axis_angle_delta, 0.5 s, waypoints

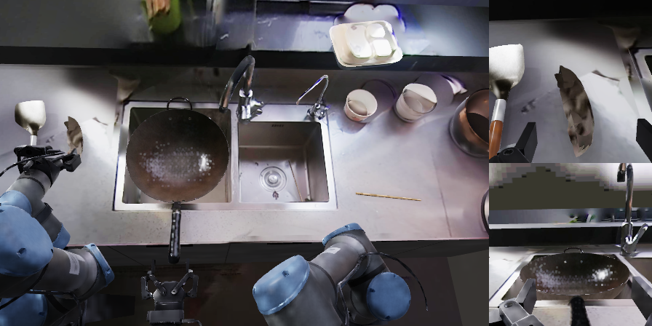R 120 117 344, 100 0 0, 0 -100 0, 87. L 447 461 336, 77 0 -64, 0 -100 0, 88. Camera 0 0 1396, 36 -9 -93, -4 -100 8

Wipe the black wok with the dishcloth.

right position: -1.1 0.0 3.9; rotation: 0.68 0.31 -0.67 0.1; gripper: 8.8
left position: 0.0 0.0 0.0; rotation: 0.57 -0.81 -0.13 0.1
